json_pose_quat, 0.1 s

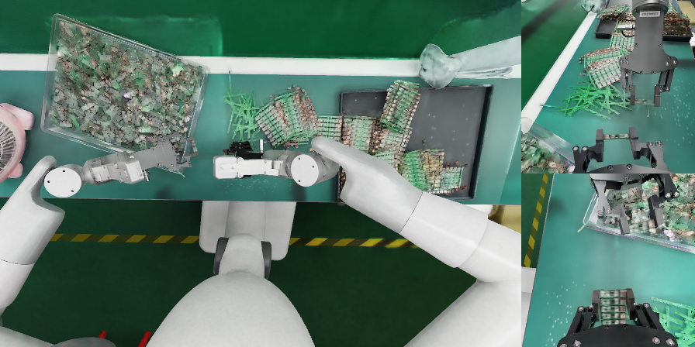R 282 67 77, -16 71 -69, 99 16 -6, 31. L 303 166 104, 31 -84 -44, -94 -35 1, 31. Camera 418 8 725, -25 -4 -97, 13 -99 0
{"right": {"position": [0.282, 0.067, 0.077], "rotation": [0.319, -0.605, -0.691, -0.233], "gripper": 0.031}, "left": {"position": [0.303, 0.166, 0.104], "rotation": [0.305, 0.697, -0.483, 0.433], "gripper": 0.031}}

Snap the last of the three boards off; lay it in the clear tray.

{"right": {"position": [0.272, 0.041, 0.078], "rotation": [0.263, -0.650, -0.686, -0.192], "gripper": 0.000}, "left": {"position": [0.322, 0.189, 0.101], "rotation": [0.291, 0.711, -0.467, 0.438], "gripper": 0.000}}
